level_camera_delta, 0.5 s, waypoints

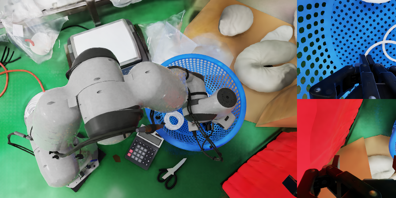R 435 652 -52, 24 90 36, -81 -2 59, 89. L 255 995 222, 1 100 1, -5 -1 100, 5. Camera 1033, 0 95 31, 100 0 0

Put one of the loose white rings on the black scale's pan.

L491333494499499501495
